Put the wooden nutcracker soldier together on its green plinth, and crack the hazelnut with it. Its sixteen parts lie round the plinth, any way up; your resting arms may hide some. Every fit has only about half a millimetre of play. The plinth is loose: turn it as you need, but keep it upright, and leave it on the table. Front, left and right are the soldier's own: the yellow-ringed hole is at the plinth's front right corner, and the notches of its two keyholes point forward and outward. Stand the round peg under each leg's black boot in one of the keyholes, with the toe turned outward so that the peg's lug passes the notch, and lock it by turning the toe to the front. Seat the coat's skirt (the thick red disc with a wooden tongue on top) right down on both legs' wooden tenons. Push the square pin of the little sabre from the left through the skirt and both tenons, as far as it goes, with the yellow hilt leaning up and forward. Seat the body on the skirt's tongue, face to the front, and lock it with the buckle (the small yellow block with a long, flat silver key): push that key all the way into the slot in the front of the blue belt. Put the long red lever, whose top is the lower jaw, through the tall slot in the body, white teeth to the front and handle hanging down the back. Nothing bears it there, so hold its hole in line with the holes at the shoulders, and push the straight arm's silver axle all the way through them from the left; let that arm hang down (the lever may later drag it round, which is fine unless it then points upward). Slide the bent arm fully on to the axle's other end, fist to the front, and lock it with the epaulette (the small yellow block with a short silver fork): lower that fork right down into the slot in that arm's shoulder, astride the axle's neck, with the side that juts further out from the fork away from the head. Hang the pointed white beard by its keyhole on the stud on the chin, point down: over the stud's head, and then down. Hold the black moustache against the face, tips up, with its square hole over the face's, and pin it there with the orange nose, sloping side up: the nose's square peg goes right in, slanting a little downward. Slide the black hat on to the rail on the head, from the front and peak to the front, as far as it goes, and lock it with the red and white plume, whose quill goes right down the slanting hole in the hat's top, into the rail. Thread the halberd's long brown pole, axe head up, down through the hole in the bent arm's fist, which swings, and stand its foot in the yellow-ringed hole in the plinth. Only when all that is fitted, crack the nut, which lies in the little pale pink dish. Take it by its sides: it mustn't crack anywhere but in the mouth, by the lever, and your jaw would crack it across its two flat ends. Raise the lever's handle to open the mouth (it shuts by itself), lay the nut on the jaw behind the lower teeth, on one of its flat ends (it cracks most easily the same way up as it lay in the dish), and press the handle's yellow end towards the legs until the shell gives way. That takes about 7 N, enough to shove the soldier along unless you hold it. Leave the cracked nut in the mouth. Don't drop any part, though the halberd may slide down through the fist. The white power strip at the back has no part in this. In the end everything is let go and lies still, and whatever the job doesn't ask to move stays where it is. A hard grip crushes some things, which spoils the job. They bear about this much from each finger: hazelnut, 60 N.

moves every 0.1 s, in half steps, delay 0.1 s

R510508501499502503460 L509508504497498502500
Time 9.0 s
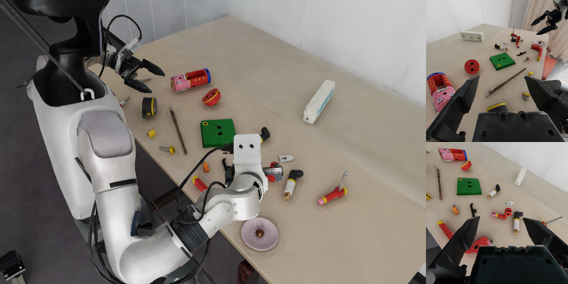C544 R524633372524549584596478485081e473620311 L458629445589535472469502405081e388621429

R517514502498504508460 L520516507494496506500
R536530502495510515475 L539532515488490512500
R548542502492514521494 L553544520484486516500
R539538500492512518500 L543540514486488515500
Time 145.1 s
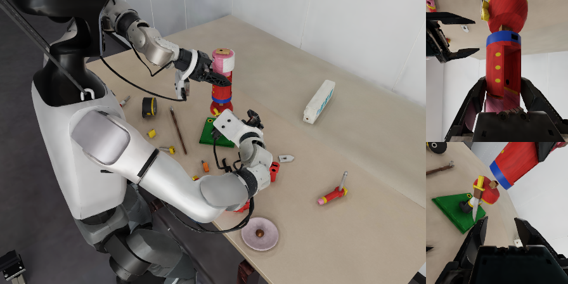C544 R518634416492520598563425520049e498615337 L507611429583552519477501597052e435579448

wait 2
L499502503
L499504503
L499508503
L499510505501498502490
L499510505
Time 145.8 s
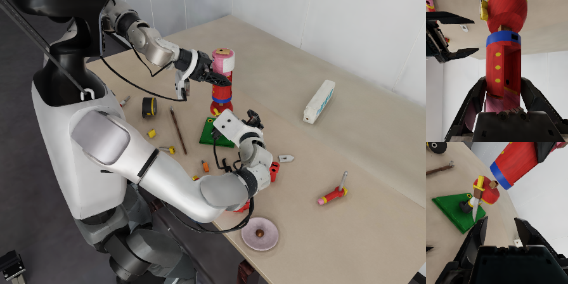C544 R518634416492520598563425520049e498615337 L507612429584551520476501597052e435579448

L499510505
L499508503
L498506501
L500506500
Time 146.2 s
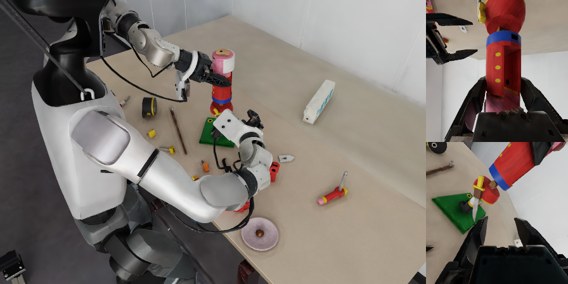C544 R518634416492520598563425520049e498615337 L507612429583551520476501597052e435580448

L500506500
L500506500
hold
hold
hold
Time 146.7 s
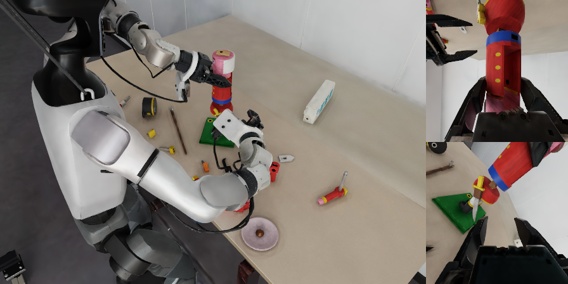C544 R518634416492520598563425520049e498615337 L507613430583552520476501597052e435580448

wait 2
L499502498499498498490
L499504498
L499504498
L499506498
L499508498
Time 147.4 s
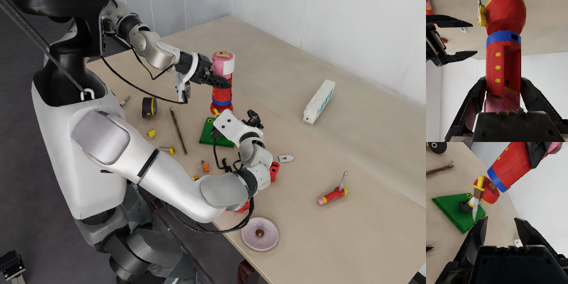C544 R518634416492520598563425520049e498615337 L507614430583551521475501597052e436581448

L499510498
L499512498
L499516498
L499514498
